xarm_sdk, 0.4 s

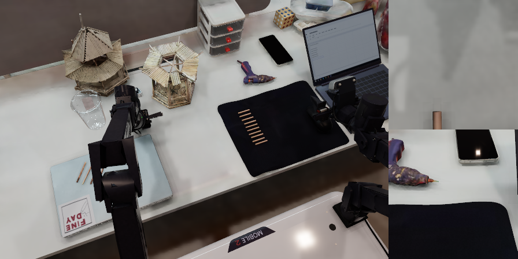R 320 -375 132, 94 -3 -35, -4 -100 0, 58. L 517 167 14, 45 -19 -87, -18 -98 12, 11. Camera -69 208 872, 49 -20 -85, -37 -93 0
right.set_servo_cartesian([319.5, -375.3, 132.0, -179.3, -69.5, -2.8])
right.set_gripper_position(561)
left.set_servo_cartesian([517.4, 166.9, 14.2, 171.9, -28.1, -6.8])
left.set_gripper_position(102)

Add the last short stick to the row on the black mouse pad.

right.set_servo_cartesian([319.6, -375.4, 132.0, -179.4, -69.5, -2.7])
right.set_gripper_position(566)
left.set_servo_cartesian([515.7, 166.3, 16.8, 172.1, -27.8, -6.4])
left.set_gripper_position(0)
